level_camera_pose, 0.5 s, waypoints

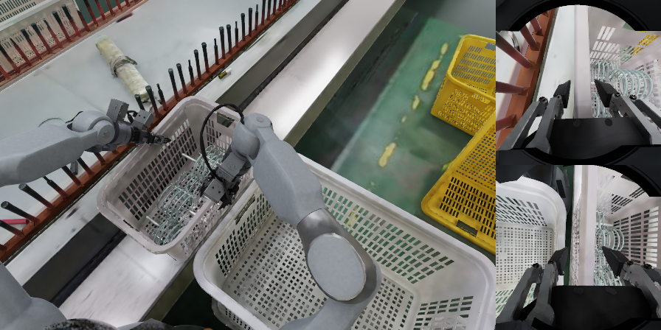R -110 817 388, -43 89 -15, -81 -30 51, 65. L -294 835 641, 38 78 49, 88 -14 -46, 49. Camera 1078, 0 84 54, 100 0 0
R473704347457589485419470551065 L426709410538578549588486454049

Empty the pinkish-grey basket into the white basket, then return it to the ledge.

R472705347458589484419470551000 L427709411538578550588487454000
